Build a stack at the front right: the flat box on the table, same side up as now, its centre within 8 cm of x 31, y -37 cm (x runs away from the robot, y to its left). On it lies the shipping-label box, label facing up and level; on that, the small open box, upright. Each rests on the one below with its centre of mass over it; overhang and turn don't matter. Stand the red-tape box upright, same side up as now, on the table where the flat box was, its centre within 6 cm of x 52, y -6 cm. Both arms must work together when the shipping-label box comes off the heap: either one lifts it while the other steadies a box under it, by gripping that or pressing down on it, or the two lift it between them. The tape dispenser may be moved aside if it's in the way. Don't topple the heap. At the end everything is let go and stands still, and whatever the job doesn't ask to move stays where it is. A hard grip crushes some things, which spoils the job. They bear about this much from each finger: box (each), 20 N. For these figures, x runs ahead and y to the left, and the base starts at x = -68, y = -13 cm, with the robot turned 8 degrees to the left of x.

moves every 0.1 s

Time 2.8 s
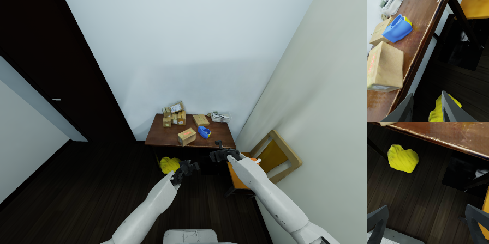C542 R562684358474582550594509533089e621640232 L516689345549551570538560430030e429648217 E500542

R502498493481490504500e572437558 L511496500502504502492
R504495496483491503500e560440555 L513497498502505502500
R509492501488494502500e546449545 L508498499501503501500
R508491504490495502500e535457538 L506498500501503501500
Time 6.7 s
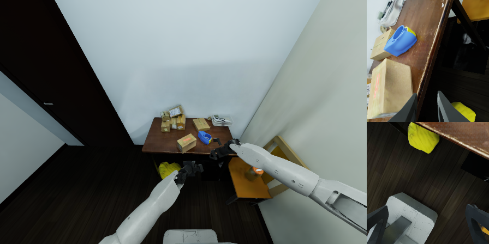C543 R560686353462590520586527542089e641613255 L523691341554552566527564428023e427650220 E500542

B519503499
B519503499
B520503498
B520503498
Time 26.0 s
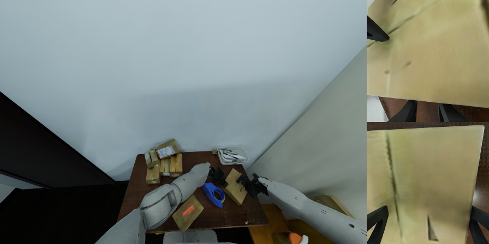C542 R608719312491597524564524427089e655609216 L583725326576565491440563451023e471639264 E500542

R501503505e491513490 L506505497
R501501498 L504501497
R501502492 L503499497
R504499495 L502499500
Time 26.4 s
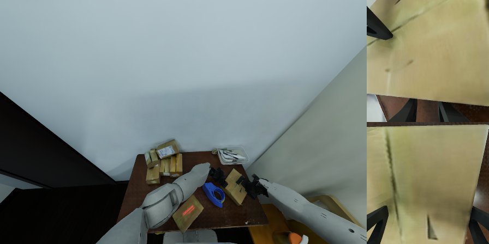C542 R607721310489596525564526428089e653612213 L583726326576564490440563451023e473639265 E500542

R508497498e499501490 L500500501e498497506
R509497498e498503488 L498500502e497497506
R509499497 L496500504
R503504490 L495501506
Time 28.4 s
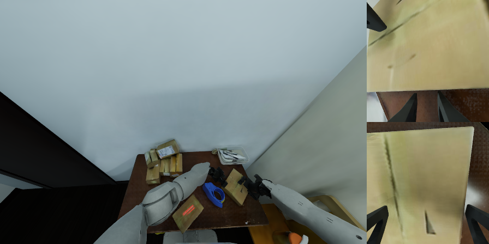C542 R610719309488596527564528428089e653612208 L583725327577563489441564451023e472638267 E500542

R509492489 L492491509
R511484490e508488487 L492483511
R506481493502495500500e508487487 L492480508499498500500
R499485491504490501500 L492481506498497500500
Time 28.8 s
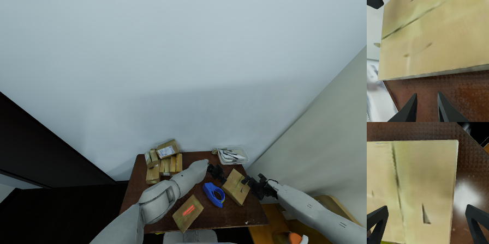C542 R613713309488595529565529430089e655608205 L581720330577563490441563450023e469637268 E500542

R487488481504485501500 L488479501497494499500
R483483480505483501500 L482477498495492500500
R478482480506483501500e511480491 L473479492493490500500
R476484479505485500500e508484491 L467482491493489500500
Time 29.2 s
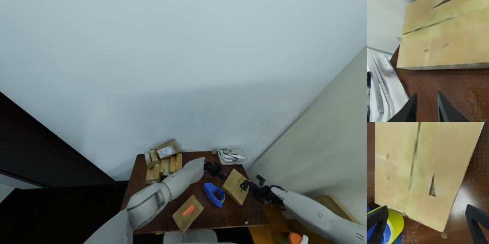C542 R605706302479592533579536451089e661599203 L575708331579562496449560438023e456640264 E500542

R477490479503489501500 L469487491494490500500
R475492480502490502500 L470489487493490500506
R479491485503490500500 L470487484493489500506
R481491488504490500500 L473486482493490499500
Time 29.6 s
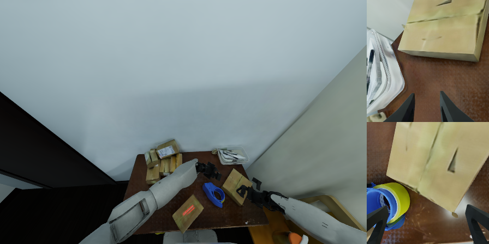C542 R595703295473590534585539464089e662596201 L563702328579561503461554426028e442643255 E500542

R480492489503491501500 L472489478493490500500
R479493489503492501500 L470491478492489500500
R481493491503493501500 L469492478493489500500
R481492494502493501500 L470493475493489500505
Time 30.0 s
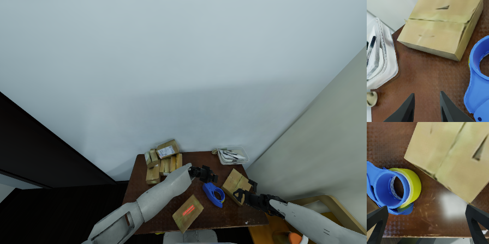C542 R587700291468588534588542475089e662595200 L552698321578562509473546415029e430644245 E500542

R483493495502493500500 L472493473493489500505
R482493496503493500500 L473492472492490500500
R481492498503493501500 L472495471493490500500
R481492500503493501500 L472494471493489500500
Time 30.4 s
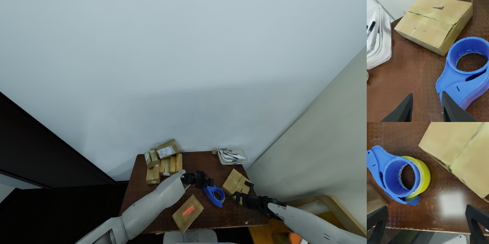C542 R581698288465588533590542485089e662596200 L542694313576563515487537408032e420644233 E500542

R480492501503494501500 L471495469493489500500
R486494501502496501500 L482499477495494500500
R486494501502496501500 L483499478495494500500
R484494501502494501500 L477497478494491500500
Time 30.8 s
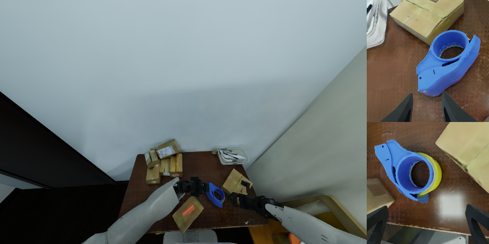C542 R575696288462586533590543493089e661598200 L533693305574564519499530405032e412642222 E500542

R479493501503493501500 L475491473494489499500
R484494502502496501500e494509498 L482500475495494500500
R483494502502496501500e494510498 L481504474494494500506
R480494500502494501500 L478499475494491500506
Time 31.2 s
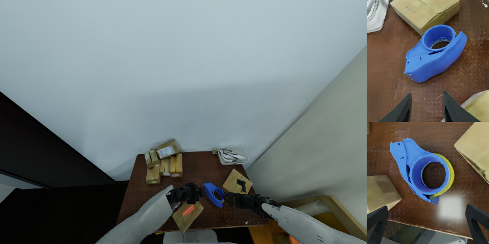C542 R570694289459585533590544500089e659601200 L526693296572566522508523403034e407640212 E500542

R476493499503493502500 L474494472494489500500
R483494502503495502500 L482500474495494500500
R483494503503495501500 L482503472494494500500
R479494501503493500500 L478500474494491500500
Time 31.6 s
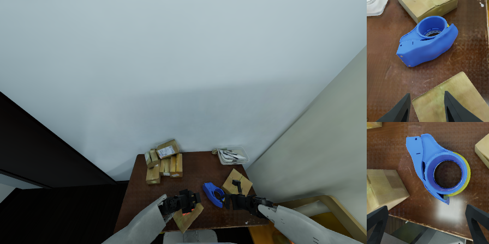C542 R563693288455584531589544508089e658604201 L517692288569567526520516403037e401636201 E500542

R473493500503492501500 L474496472494489499500
R479493501502495502500 L482501473494494500500
R480494503503494502500 L482504472494494501500
R476494501504491501500 L478500475494491500500
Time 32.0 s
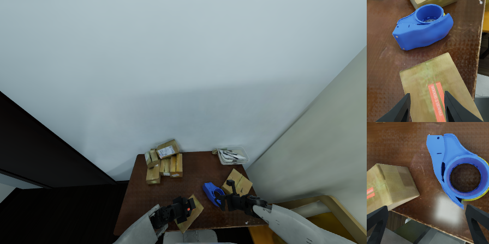C542 R553691287451582529587545520089e655608202 L508690280565569531534510406037e395629189 E500542

R470493500504490501500 L474497474494489499500
R477493501503494502500e490514501 L483503472494494500500
R476493501504493502500e489514502 L482505471494494500506
R473495499505490501500 L478501475494491500506
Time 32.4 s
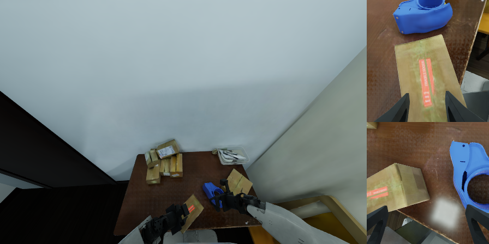C542 R544690286447580527584544533089e651614203 L499690272562571534545503411041e392622179 E500542

R467495495504487502500 L474499475494490500500
R466493499505487503500 L477504466493492500500
R472493503506488502500 L479504471494493500500
R476495502505489501500 L483502479495494499500
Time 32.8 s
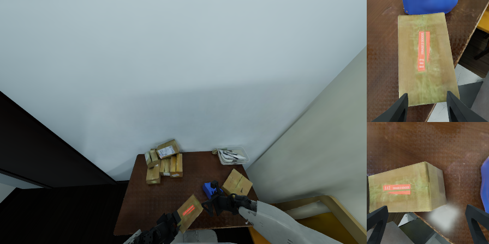C542 R531688284440577522575544550089e647618207 L490691262558574535556496417042e388614169 E500542

R485497501503493501500 L492501486497497499500
R489498502503494501500 L493501491498497500500
R489499500504492501500 L493500492499497500500
R489499500503491500500e501499518 L492500492499497499500e490488500
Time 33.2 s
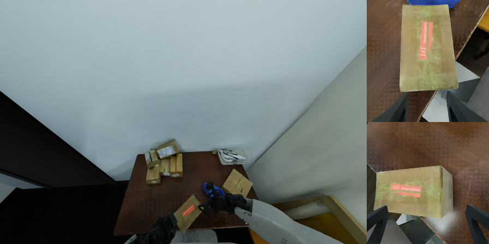C542 R527687283437576519569543558089e646620210 L487691260556575536560494420042e387611166 E500542

R491498502503493500500e502498518 L495501490498498499500e489489504
R494497505503495501500 L495501493
R495498505504494501500 L494500497499499501505
R495501501504491500500 L495500496499498500505
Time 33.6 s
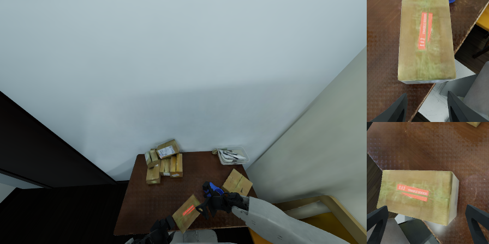C542 R522687282434574514561541567089e646620216 L484692257555576536561492421045e383607167 E500542

R495501500504491500500 L497500495
R497499505504492501500 L499501495e491494508
R499500504504492501500e504494516 L500501497500499500500e490495511
R501500504503495500500e504494512
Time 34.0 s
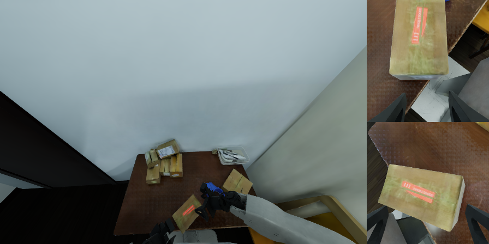C542 R520688280432573509552539576089e646620220 L484693254555576535563490423047e382605168 E500542

R503499506 L497499505
R503498506 L500499502
R502500502
R502500502 L501498500
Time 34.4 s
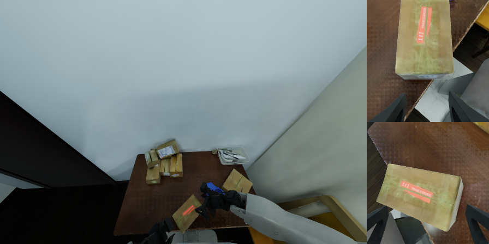C542 R521687281432573509552538576089e646619221 L483693255554576535563491423047e381605169 E500542

R501500502 L501499500
hold
hold
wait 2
R499510499 L502509502
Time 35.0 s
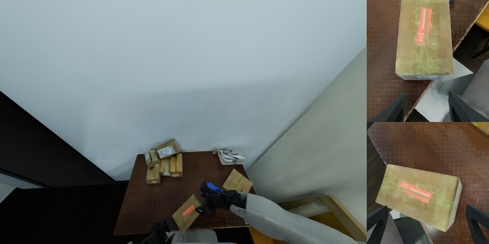C542 R521688282432573510552538577089e646619221 L483693255555576536563491423047e381606169 E500542

R499520499 L504519503
R498532497 L505530505
R494535496 L506535506
R492532495 L506533507
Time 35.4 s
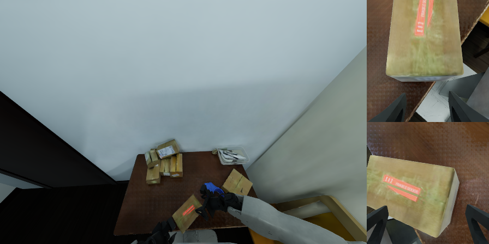C542 R522700282433574510552537577089e644622221 L485704256554576536563492423047e386612169 E500542

R491528494 L506529508
R488517492 L509517510
R485508489 L512507511
R484502488 L511501510
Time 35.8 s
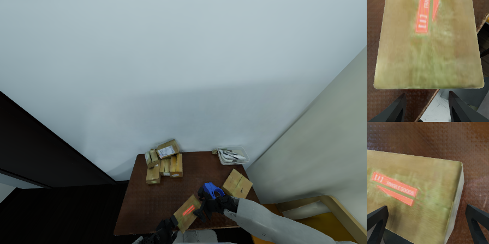C542 R519706281433574510552537577089e640625221 L487711259554576536563492423047e391618171 E500542

R483500486 L510499508
R485499486 L508500506
R486499486 L507500505
R488498487 L505499504
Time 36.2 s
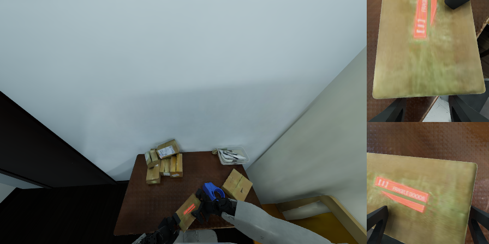C542 R517707280435575514554534577089e639627220 L490711261554576536563492423047e393620171 E500542

R489496487497498502500 L503497503
R489493487497498503500 L503494503
R489490487497498503500 L503491503
R489481487497498503500 L503483502
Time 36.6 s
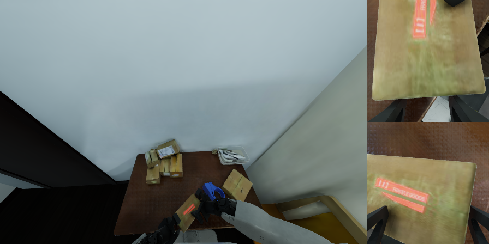C542 R516705280435575514554533577089e639627219 L489710260553577535563492423047e392620171 E500542

R491475487497498503500 L504475503
R491469488497499503500e504497493 L504468503
R492467487497499503500e505496493 L505465503
R491479485496498503500 L505476501
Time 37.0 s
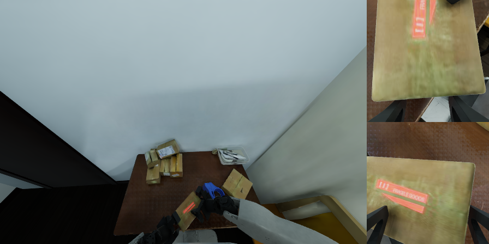C542 R516695281435574515555532577089e641625219 L489701261553577535563492423047e390617171 E500542

R492491484496498503500 L505488501
R492497486496498503500 L504494502
R491497487496498503500 L504494503
R491497487496498502500 L505495503
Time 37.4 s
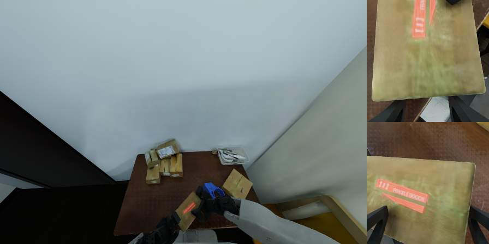C542 R516694280435575514555533577089e641625218 L489700260553577535563492423047e389616171 E500542

R491497487496498503500 L504495503
R491497488497498503500 L504495503
R491497489497498503500 L503495503
R492497488497498503500 L503495503
R492490497497498503500 L505489512
R493483506497498503500 L506482522
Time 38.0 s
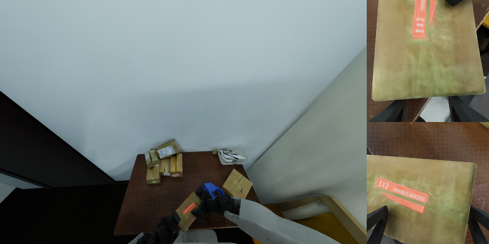C542 R516694281435575513555534577089e641624219 L490699261553578534563491423047e389617172 E500542

R494475518498498503500 L507474534
R493470523498498503500 L508470542503499498500
R495472525498497503500 L510472543502498498500
R496476525498496503500e501494528 L511476541502497498500
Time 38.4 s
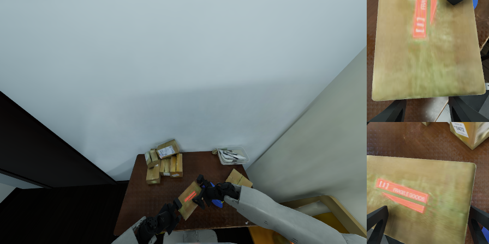C542 R518685294435575514555532577089e641623226 L492691274553578534564491424047e392622178 E500542

R495482519497496503500e502493527 L511480536502498498500
R498485521497495503500 L514484536502497498500
R500489523497494503500 L516488539502496498500
R501493521497494503500 L517490537502496498500
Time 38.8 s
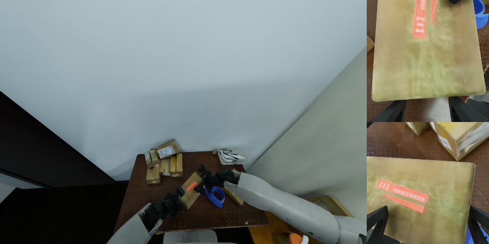C542 R521681307435575512552533579089e642620236 L496687286551578536567490426047e398630184 E500542

R501496521497494503500 L517494538502496498500e519521526
R501499522497494503500e498490528 L517497538502496499500e520521528
R500500521497495503500e498490528 L515498539503496499500
R500499523497494503500 L516498540503496499500
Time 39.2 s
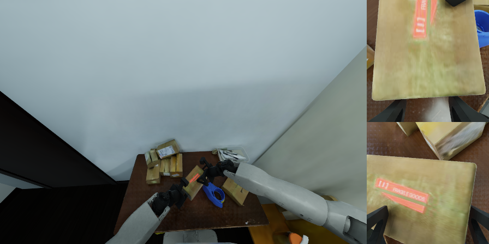C542 R526683319435576508548533581089e641617245 L501689297550578538570490429047e405637192 E500542

R501500524497493503500 L518500540503495499500
R500503521497494503500 L516502538502495499500
R499504521497494503500 L516503538502495499500e521514527
R499506521497494503500 L517505538502496500500e520512530
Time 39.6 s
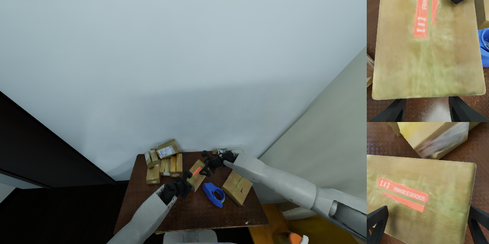C542 R531685331435576504544534583089e639614254 L508692308548577541573489433047e415643200 E500542

R498506519497494503500 L514504538503496500500
R497506520498494504500 L514503539503495500500
R499508520498493503500 L517505538503495499500
R498509518497494503500 L517506536502495499500e521508527
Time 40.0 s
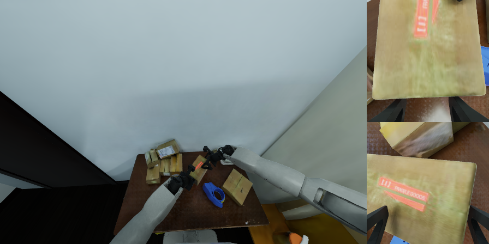C542 R536689343434576501539534586089e635613262 L513696319546578543577490437047e423647209 E500542

R498508519497494503500 L517505537503495499500e520507530
R497510520497494503500 L515506540503496499500
R496510517498494502500 L513505538503496500500
R495515514498494502500 L514510534503496500500
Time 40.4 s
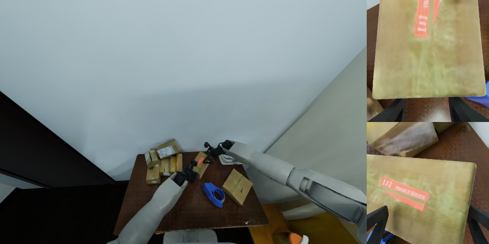C542 R540693353435576498536534587089e630613269 L518701329544578545579490440047e430649217 E500542

R495521512497494503500 L514515531503496500500
R491516502496496503500 L509509522502497499500
R487517494497497502500 L505509515e504499514
R486518490497496503500 L502512513e499498513
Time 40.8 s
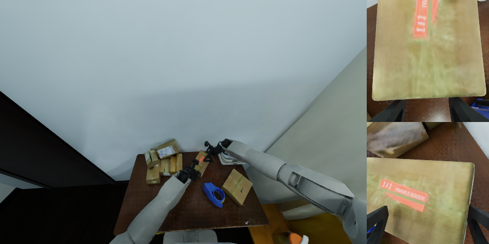C542 R543700360434575497534534588089e623614273 L522709334543577546581490442047e435651222 E500542

R486516488497496503500 L499508513
R485514487497497502500 L497505512
R485513485497497502500 L498505510503499500500
R489511489496497502500 L497503507
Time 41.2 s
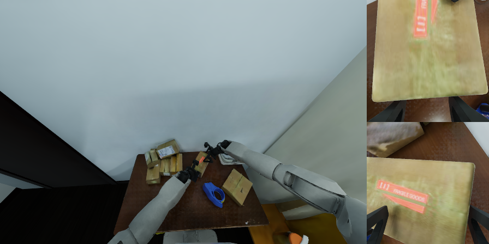C542 R543705361435576497534533588089e620616275 L523712335544576547581489442047e435650223 E500542

R490507490496497503500 L494501504
R489503492497497503500 L493501501
R490501494497497503500 L492501500e491497502
R493500497498497502500 L493501499e490497502
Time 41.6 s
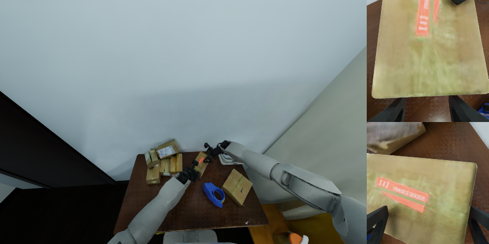C542 R543706361433574494532536588089e618616275 L522712335544576549581490443047e434650223 E500542

R496500500498498502500 L493500499
R498500502 L493499499
R499500504 L494500499
R499500503 L496502498
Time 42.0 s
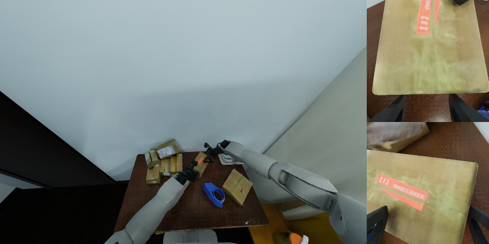C542 R543706361432573491530538587089e617616276 L520711335544575550581491443047e432650223 E500542

R498500501 L497503498
R498500500 L497503498
L497503499
L498502499
L499501499
L499501499
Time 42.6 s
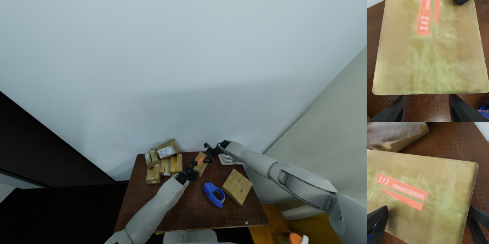C542 R542707360432573491530538587089e617617277 L520711335543575549581491443047e432650223 E500542

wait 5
R503499505 L497499497
R506498509 L495498493
R506491510 L495491491
R508484513 L493487490
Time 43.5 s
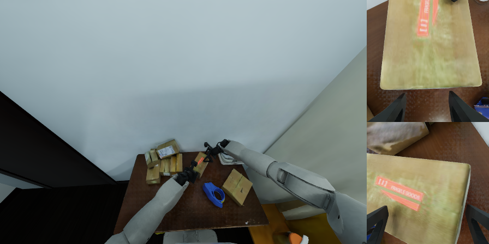C542 R542705362432572490529539587089e616616278 L519708333543575550581491443047e430649220 E500542

R506475512503501503500 L492479493501496501500
R503469511504503508500 L492474496503493500500
R492468512505504512500 L486472497505490499495e495500480
R482471514506505514500 L480472497505488499495e494499478
